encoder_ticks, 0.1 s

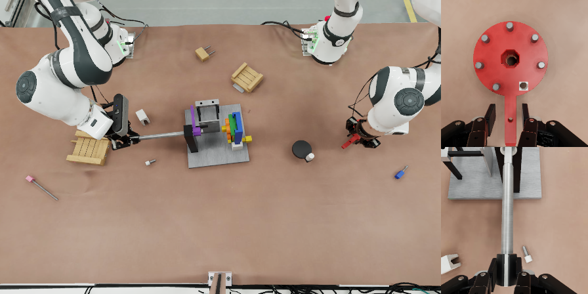R joints 11 9 8 -126 26 136 -97, 514 -291 176, -4 33 -94, 99 12 0, 26. L joints -1 15 0 -136 13 144 -138, 473 545 59, -11 14 -98, 81 59 -1, 38. Camera 827 30 932, -34 -2 -94, 0 100 -2
2172,2150,2135,613,2343,3598,947,26,2035,2216,2046,497,2197,3687,482,38

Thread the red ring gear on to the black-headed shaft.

2172,2150,2135,613,2343,3598,947,0,2036,2229,2049,495,2200,3709,480,38
